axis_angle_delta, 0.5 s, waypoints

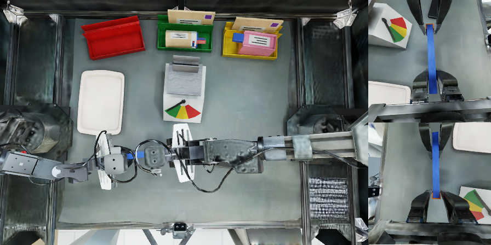R -56 34 84, -8 49 -87, 99 12 -3, 23. L -70 149 62, 7 -64 -76, -99 -12 1, 17. Camera -10 -1 705, 7 -2 -100, 0 -100 2

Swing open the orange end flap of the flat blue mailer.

right position: 0.4 -2.8 -0.2; rotation: -0.99 -0.07 0.09 1.5; gripper: 1.6
left gripper: 0.0
